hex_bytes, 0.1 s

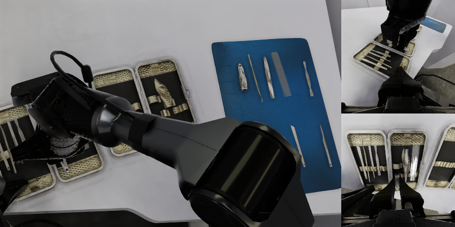R 6 822 227, 1 100 1, 91 -1 41, 10. L -52 834 167, 60 60 53, 72 -11 -68, 0. Camera 851, 21 92 34, 97 -22 0

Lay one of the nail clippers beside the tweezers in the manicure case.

8077FC806800800800C0C8008008007F37FE80AFFF
